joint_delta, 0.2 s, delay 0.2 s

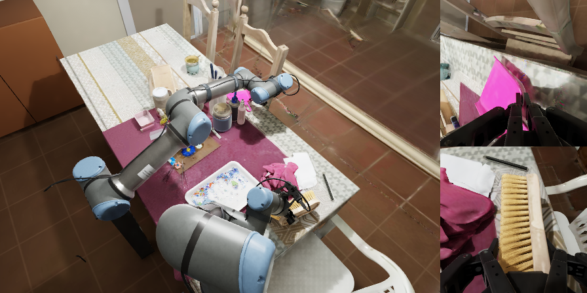R joints -60 -108 -132 -2 68 33, 576 -229 59, 57 -9 -82, -15 -99 1, 68. L joints -88 -158 -31 -82 129 -12, 877 373 51, -4 62 -78, 22 -76 -61, 7. Camera 79 -459 1082, 35 50 -79, 82 -58 0

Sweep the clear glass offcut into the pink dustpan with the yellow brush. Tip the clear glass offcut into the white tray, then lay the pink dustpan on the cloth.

R502546503452499501460 L500513518470500500493
